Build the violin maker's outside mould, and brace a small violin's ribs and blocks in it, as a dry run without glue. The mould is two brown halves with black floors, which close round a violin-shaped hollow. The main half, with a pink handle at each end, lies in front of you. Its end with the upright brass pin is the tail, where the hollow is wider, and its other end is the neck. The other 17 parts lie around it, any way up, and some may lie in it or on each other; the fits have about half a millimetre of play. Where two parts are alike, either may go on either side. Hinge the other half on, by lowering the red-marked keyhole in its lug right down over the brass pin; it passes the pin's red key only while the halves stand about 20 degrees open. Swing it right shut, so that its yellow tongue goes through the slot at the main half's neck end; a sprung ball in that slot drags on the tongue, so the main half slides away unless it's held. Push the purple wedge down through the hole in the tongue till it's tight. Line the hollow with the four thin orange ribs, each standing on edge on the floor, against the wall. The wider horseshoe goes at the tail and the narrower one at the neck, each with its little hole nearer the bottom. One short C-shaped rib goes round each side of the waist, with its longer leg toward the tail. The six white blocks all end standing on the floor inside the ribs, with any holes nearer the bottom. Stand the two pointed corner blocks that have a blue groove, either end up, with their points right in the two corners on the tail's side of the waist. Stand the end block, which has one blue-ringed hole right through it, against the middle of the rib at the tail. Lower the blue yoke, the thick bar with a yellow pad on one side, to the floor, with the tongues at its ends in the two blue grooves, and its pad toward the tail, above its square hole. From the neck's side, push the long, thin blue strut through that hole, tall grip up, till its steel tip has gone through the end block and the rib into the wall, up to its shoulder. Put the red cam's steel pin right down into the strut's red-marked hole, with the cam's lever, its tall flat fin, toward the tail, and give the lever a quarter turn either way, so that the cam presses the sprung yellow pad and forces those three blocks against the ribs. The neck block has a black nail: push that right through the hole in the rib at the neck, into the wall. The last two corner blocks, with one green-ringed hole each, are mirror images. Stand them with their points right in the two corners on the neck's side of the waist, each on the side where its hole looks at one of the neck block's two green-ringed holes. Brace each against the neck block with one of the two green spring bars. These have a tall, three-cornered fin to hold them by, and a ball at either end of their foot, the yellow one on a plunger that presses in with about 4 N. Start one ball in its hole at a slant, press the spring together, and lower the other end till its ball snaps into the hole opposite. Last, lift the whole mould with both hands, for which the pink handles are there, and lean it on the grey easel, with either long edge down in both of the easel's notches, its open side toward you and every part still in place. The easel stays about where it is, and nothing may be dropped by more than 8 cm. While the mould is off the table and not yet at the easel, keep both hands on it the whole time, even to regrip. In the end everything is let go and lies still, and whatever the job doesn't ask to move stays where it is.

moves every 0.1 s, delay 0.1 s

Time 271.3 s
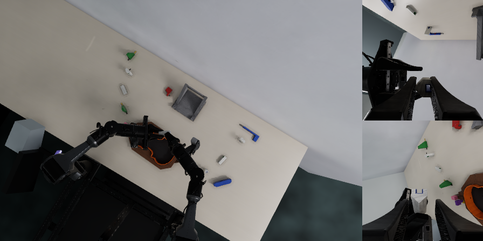C585 R483763256443536574510592462036 L477764256592539492493538592020

R499502510
R499501510502501498500
R499501510502501498500
R499501510
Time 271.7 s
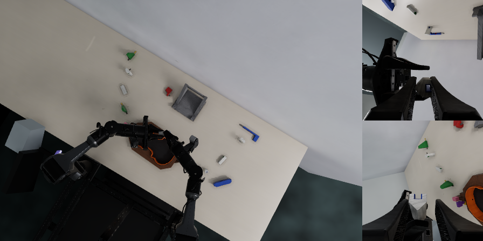C585 R481764258443536574509592462036 L477764256592538491493538592020

R501501507
R502500505
R503499504
R503499504
